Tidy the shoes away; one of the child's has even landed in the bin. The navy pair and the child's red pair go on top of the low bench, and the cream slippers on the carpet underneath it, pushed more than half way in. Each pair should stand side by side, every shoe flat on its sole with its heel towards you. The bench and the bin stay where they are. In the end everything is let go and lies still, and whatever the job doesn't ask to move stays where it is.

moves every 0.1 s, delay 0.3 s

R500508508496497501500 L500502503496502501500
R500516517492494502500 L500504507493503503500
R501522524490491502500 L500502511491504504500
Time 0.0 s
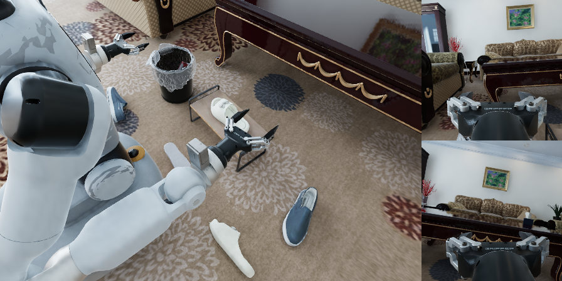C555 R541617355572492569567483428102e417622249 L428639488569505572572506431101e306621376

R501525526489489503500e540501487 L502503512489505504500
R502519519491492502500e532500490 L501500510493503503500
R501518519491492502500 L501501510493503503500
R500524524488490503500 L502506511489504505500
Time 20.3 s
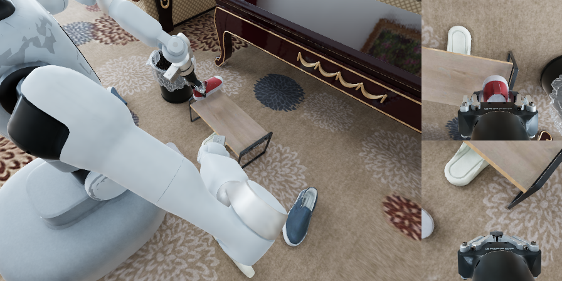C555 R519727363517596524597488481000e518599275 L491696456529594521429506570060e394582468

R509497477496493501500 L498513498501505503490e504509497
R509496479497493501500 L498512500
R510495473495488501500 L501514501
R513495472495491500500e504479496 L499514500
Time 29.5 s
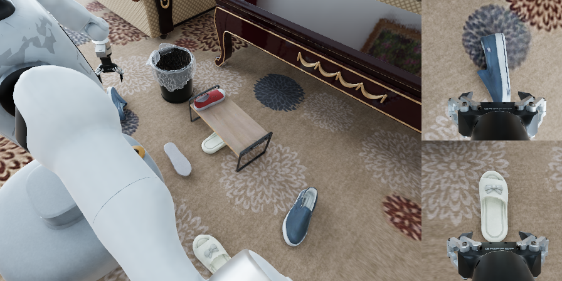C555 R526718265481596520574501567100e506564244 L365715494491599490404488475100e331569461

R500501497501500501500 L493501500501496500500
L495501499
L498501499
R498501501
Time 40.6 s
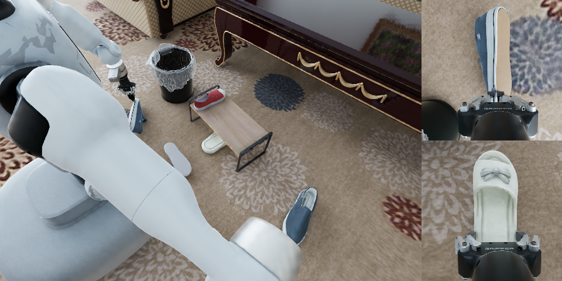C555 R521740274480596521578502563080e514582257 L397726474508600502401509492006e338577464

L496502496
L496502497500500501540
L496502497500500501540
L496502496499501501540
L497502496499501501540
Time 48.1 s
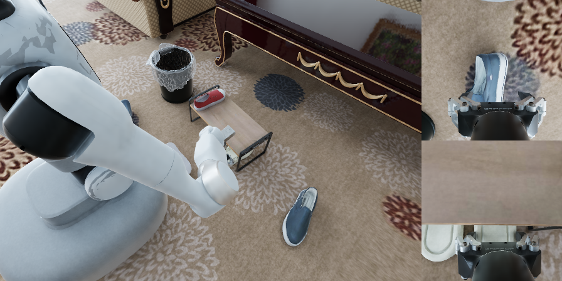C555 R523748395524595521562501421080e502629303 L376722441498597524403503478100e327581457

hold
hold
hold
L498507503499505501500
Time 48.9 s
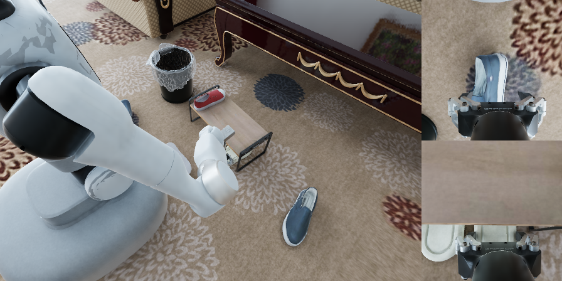C555 R523748395524595521562501421080e501630304 L376724442499597523401503483100e328581457

L483516509500506502500
L473509505
L465505502
L471502502
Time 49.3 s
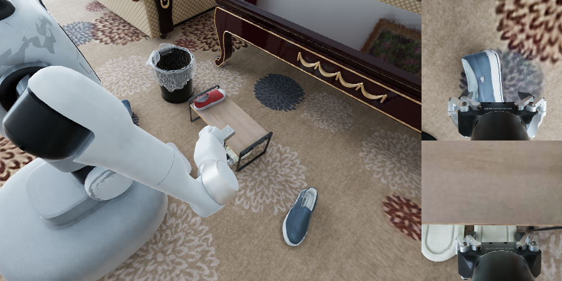C555 R523748395524595521562501421080e501630304 L372732445501598521400500501100e328582457

L484498500
L494493498
L501490496502499499500
L510489494503497499500
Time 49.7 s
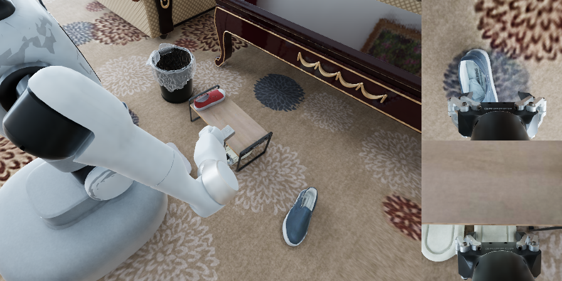C555 R523748395524595521562501421080e501630304 L362733446500598521400499502100e326580456

L516492493503497498500
L518496495503497498500
L515498497502497499500e500509498
L513498497e498507497
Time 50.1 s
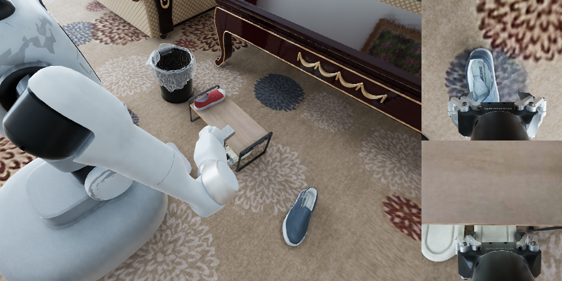C555 R523748395524595521562501421080e501630304 L363730445500597524400500500100e325579456

L510498498501498498500
L509499498502498498500
L508499497
L507499497
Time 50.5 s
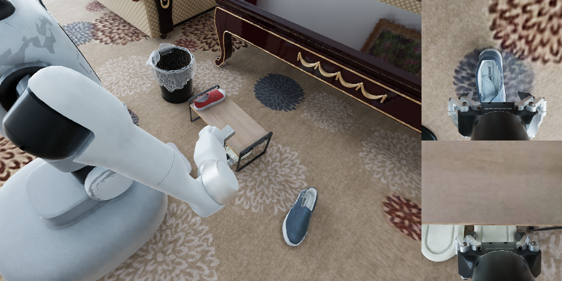C555 R523748395524595521562501421080e501630304 L368728444500596527400501496100e325582456

L506499499501499499500
L506499500
L505500498
L503500500
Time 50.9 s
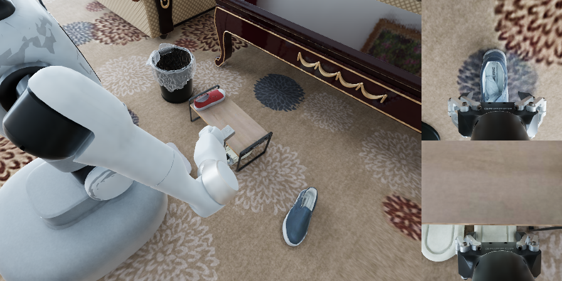C555 R523748395524595521562501421080e501630304 L370728443501596528400502495100e326583456

L503500500
L502500501
L502500500
hold
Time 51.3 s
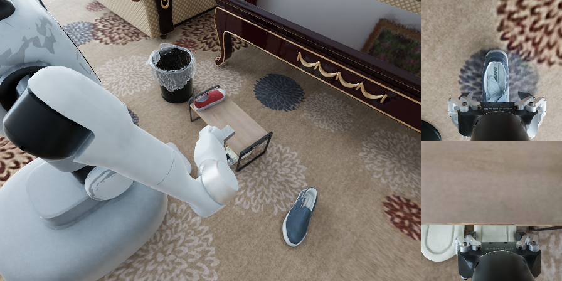C555 R523748395524595521562501421080e501630304 L371728443501596529400503494100e327584456

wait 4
L498508501503500502500
L496516502505500503500
L494527503503501503500
L492532509502501503500
L493534513
L494533513e500522490
L495527512e496519489
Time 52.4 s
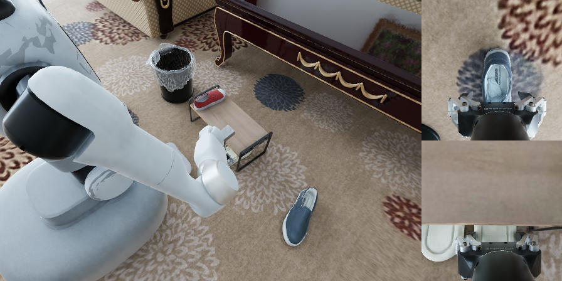C555 R523748395524595521562501421080e501630304 L372735444499594534400501495100e330592456

L495522511
L497512506500499501460
L496504502500499501460
L497501500500500500460
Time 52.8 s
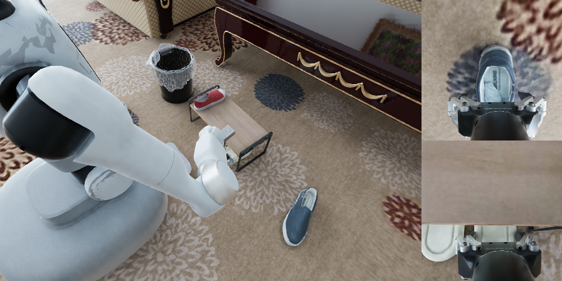C555 R523748395524595521562501421080e501630304 L371747449498594534400500495100e332599453

L498501500500500500460
L498501500500500500460
L498501500500500500460
L500491500
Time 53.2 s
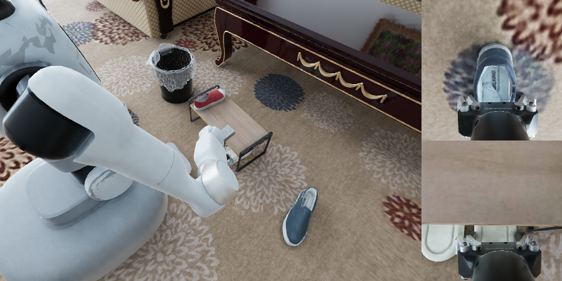C555 R523748395524595521562501421080e501630304 L370749449498594534400500494076e332601453

L502482499499501501490
L513471498497503501490
L525466495495505501490
L536466493495506500490e494487502
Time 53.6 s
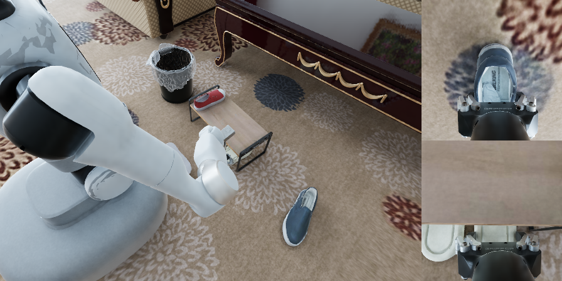C555 R523748395524595521562501421080e501630304 L370747449497594534400499495076e332600453

L541470492496506500490e497495500
L533479493498504499490
L524487496
L514492496500501499490
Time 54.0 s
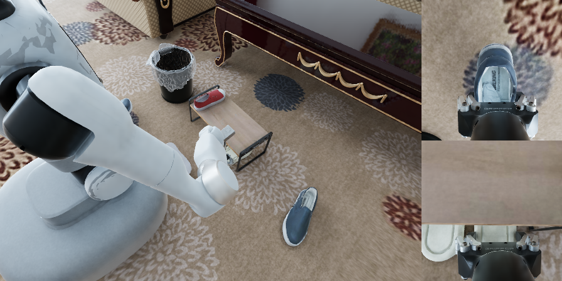C555 R523748395524595521562501421080e501630304 L380735447497596528400496502076e330593455

L512493497
L510495498500501499490
L509496499
L507496499501501500490
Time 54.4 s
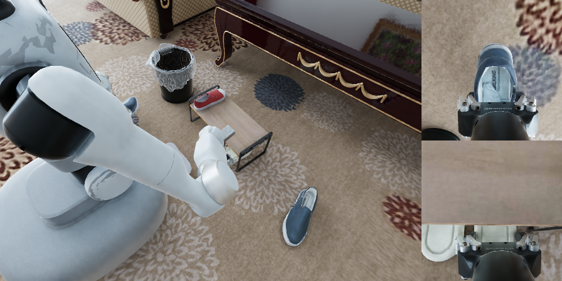C555 R523748395524595521562501421080e501630304 L389729445499596527400498505076e331594455

L506497499
L506497498
L506496499500501499490e496502497
L506497499e495502496
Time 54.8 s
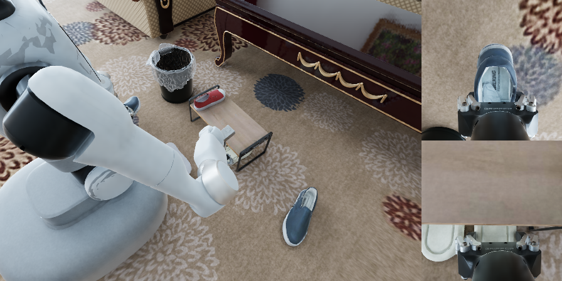C555 R523748395524595521562501421080e501630304 L392728444500596527400498506076e331595455

L502499499
hold
hold
hold
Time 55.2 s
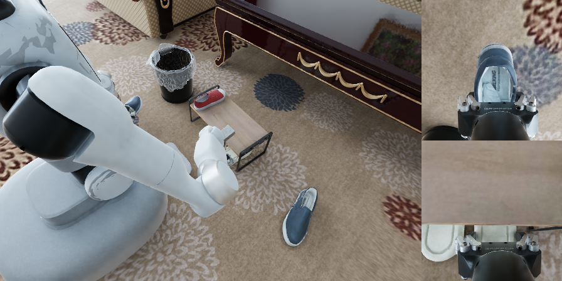C555 R523748395524595521562501421080e501630304 L394727444501596528400499507076e331596455

R500500500500500500514
R500500500500500500513
R500500500500500500511
hold
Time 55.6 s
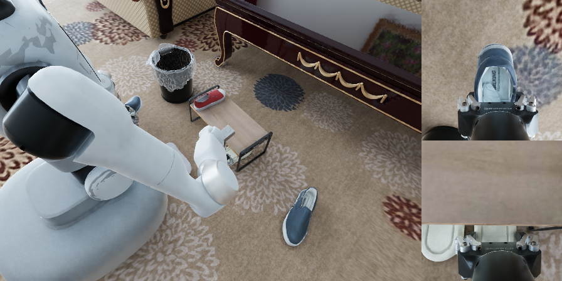C555 R523748395524595521562501421081e501630304 L394727444501596528400499507076e331596454

hold
hold
hold
R498491498 L513495498500502499490
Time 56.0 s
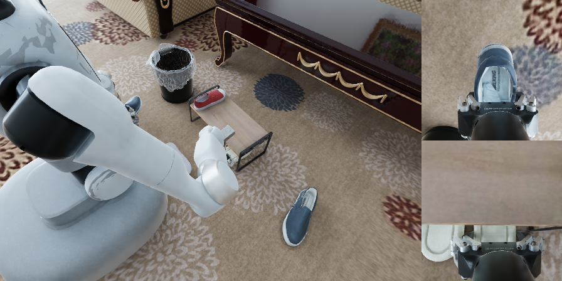C555 R523748395524595521562501421092e502629303 L394727444501596528400499507076e331596454

R495483496 L526491496501504498490
R494478492498500501509 L537488495501506496490
R493477488496500501509 L538488494500506497490
R494476488496499501507 L536487494501505497490
R496485495 L525491497501503497490
R501485491496499500500 L523491496500504498490
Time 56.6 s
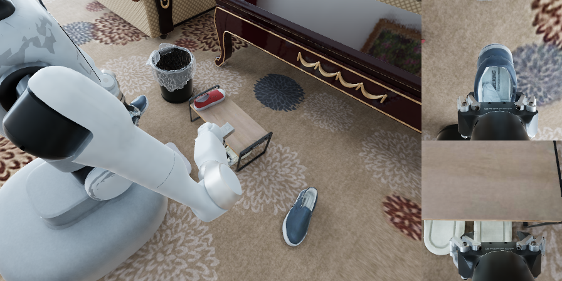C555 R522742392525595518562499421096e503628300 L403724442505596528401501514076e334598455

R502483482492499500500 L528488496501505498490e507510498
R505478481492498500500 L538484494501506496490e509513498
R508481483492498498500e515485499 L535483493501505496490
R512485483492498497500e515484502 L533482495502505496490
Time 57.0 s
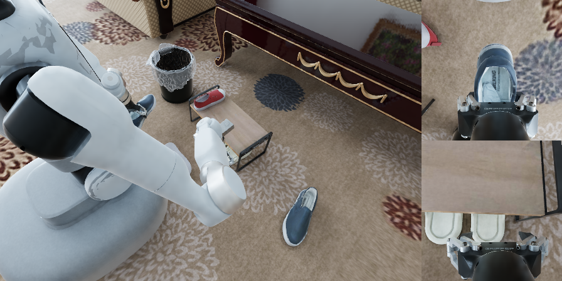C555 R521735387524596511563493422100e506625297 L414720441509595529402503520076e338601456

R512487484493497496500 L533482495501506496490
R514489482493497495500 L532481494501506496490
R514491481493497495500 L532479495502506495490
R514493484494497496500e513485503 L530480495502506495490
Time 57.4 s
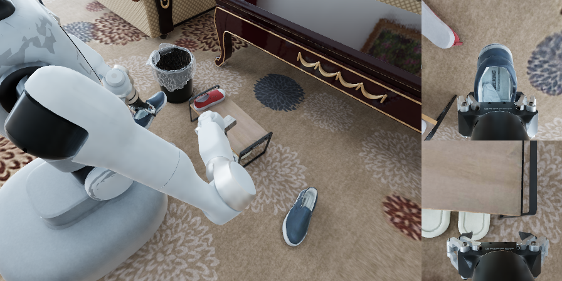C555 R525728380527596500564482426100e510620297 L427713438516594530404507528076e342605455

R516494483494497495500e515482505 L530481495502506496490
R520492483493496493500 L532480495502506496490
R518494481493496493500 L535478494502506495490
R512496488496497495500 L524485496502504497490
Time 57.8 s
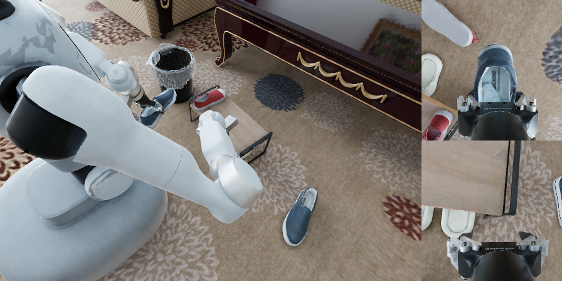C555 R531725373534594493566471430100e513617297 L438706436523592530407511536076e346607456

R513497487496496495500e510486504 L525487496501504497490
R517496484494495494500e512483506 L530487495502506497490
R521495481493495493500 L537484495502507497490
R513497488496497496500 L523491497501504498490
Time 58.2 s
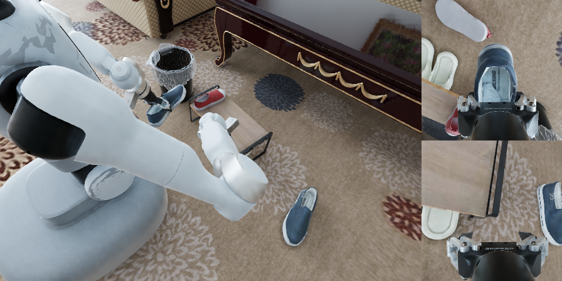C555 R537722368542590488566460436100e516613298 L449699434529590531411514543076e352609457

R513498487496497496500 L523493498501503499490
R519496485495495495500e509485505 L529494496502505499490
R520497482494494494500e511482506 L537491493502506498490
R523496483494494494500 L535494495501505499490
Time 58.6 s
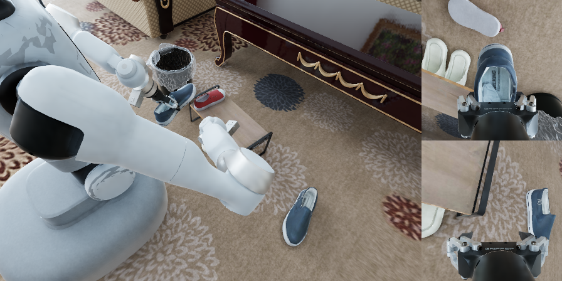C555 R543721363550585485566451444100e519609299 L460695432534589530415516550076e359611457

R521498482494493496500 L536495495501505500490
R523497481494493496500 L539495496501505500490e536500500
R516498486496496497500e507486503 L527496498501503500490e526496502
R514499488498496498500e508484504 L526498499501503500490
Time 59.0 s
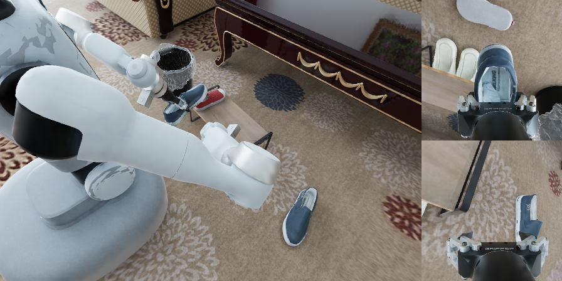C555 R551719357558580483567442454100e522604301 L473692430537588529419515557076e369614457

R520497488497494498500 L530501496501504502490
R522497482496494499500 L537499495501505501490
R522497482498495500500 L537500496501504501490
R522497482499496501500e508479492 L536503497500503502490
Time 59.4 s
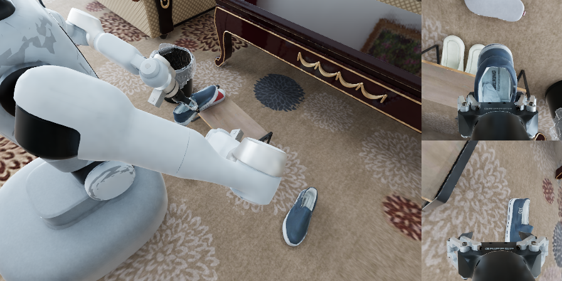C555 R558718353563576484568437462100e525599300 L485692428538588527423514562076e380614456

R523497482499496502500e508477494 L538503496500504503490e539493493
R516497489 L525500500e526491498
R516497487501500503500 L525502502501501502490
R517500487502500506500 L529508498500502504490
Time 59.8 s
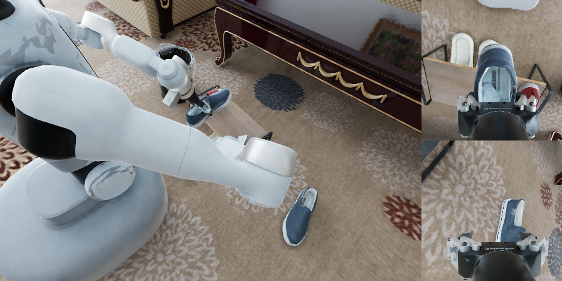C555 R566718347563577488571437469100e527593297 L499692425537590525427511567076e394615453

R526496480501501505500e505477493 L537508496500503504490
R516497487500501503500e505482502 L523504500
R517496488501503504500 L521508502501501503490e526491491
R518499487502505508500 L526514499501503506490e534490485
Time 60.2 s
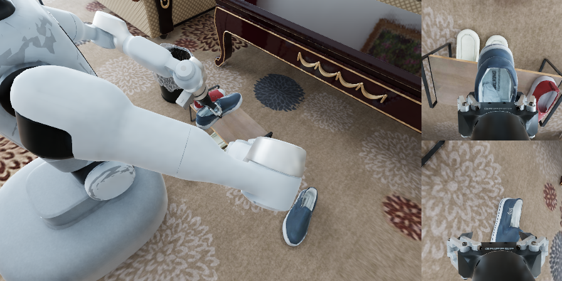C555 R573717342558581490576442470100e528587294 L510694424534591524429508570075e406613450

R521496485501505505500 L525509499501502504490
R518496487501504504500 L518511502501501503490
R513499488501505507500e504486506 L514515503501501504490
R514497489500504504500e504486510 L510510500501501503490
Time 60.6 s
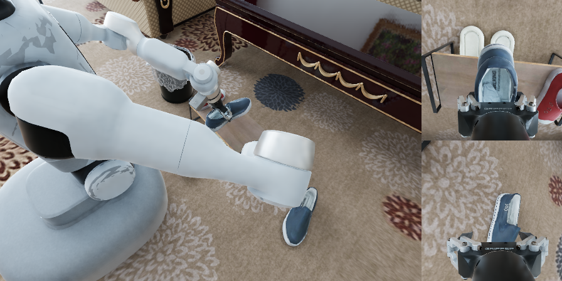C555 R580716338551585489579449466100e530581293 L520698422530593523432504573075e417611445

R514496494500503502500 L505509501
R508500494501504504500 L503512502
R510499492501504504500 L501513502
R509499493500503503500e503491510 L501511500
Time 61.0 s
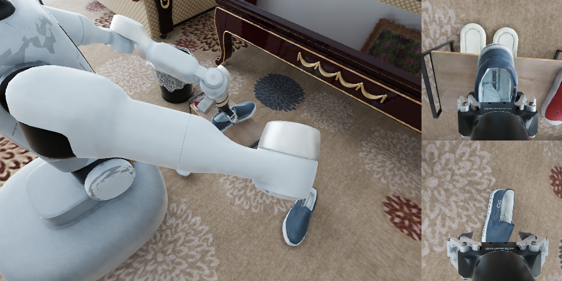C555 R585716334544589488580455461100e531577294 L524703422526594523433500574075e424611440

R508498493500503502500e503490512 L501509501
R508498496500502502500 L502508500
R505499496 L501504501
R505500496500502502500 L501504501
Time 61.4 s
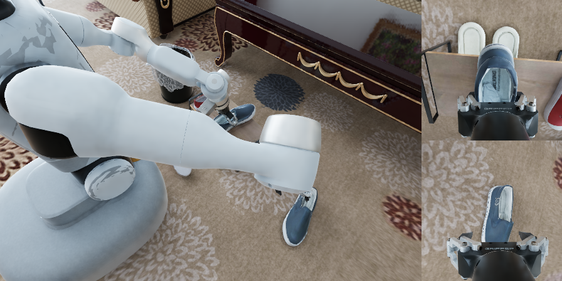C555 R587716332538591487581460457100e531575296 L525708422526594523433500574075e424612438

R504500496500502503500e502494511 L501506501
R506499495500502502500e502492513 L500506500
R505498497 L501503500
R502500498
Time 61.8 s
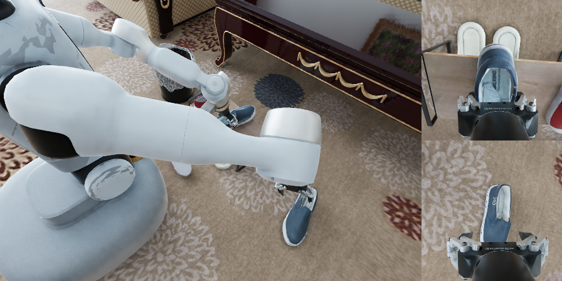C555 R589716331535593486581462454100e532573299 L525710423526594523433500574075e425613437

hold
hold
hold
L500501500500500500514
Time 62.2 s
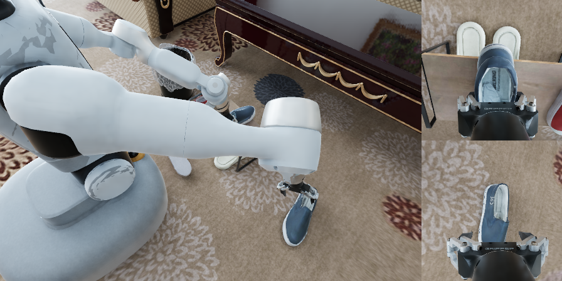C555 R591715330534593485581463454100e532572301 L525711423526594523433500574075e425613437

L500500500500500500513
L500500500500500501511
hold
hold
hold
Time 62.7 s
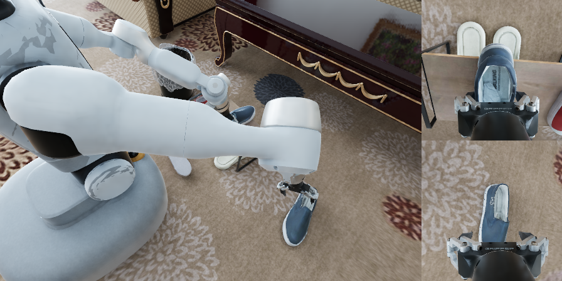C555 R591715330534593486581463454100e532572302 L525711422526594523433500574085e425613437

hold
L496490498
L494479495
L493467490500501499500
L490461487499503498500
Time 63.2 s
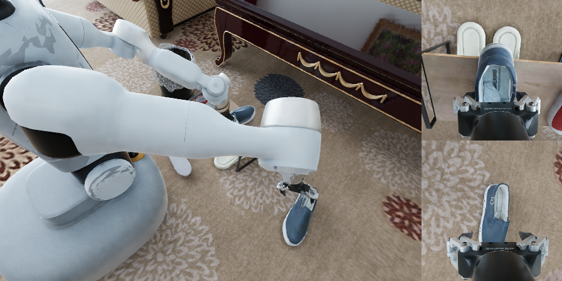C555 R591715330534593485581463454100e532572302 L525710422525594524433499574087e425613437

L485466482498509498514
L481472480497514498514
L475484478497518499510e479486525
L472492478498519499500e478487523
